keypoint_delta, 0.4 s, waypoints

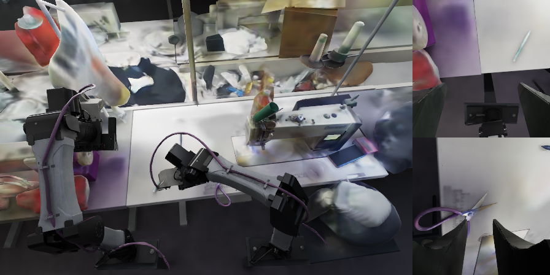R -43 766 332, -24 94 23, -26 -29 92, 31. L -347 595 362, -1 88 48, 100 -1 4, 87. Camera 901, 0 83 56, 100 1 0

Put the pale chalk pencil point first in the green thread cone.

R389535505521502492482507459
